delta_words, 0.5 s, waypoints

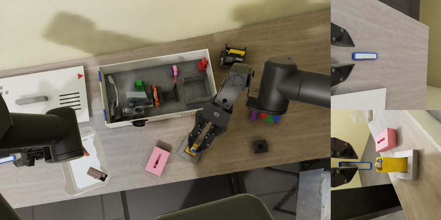R 93 842 33, -40 63 -67, 86 0 -51, 16. L -480 939 9, -68 71 -17, -23 0 97, 33. Camera 990, 0 99 17, 100 0 0

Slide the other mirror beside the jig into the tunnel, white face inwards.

R left 1 down 11 away 1 tipaway 0 close 16 L away 1 tipaway 0 close 1
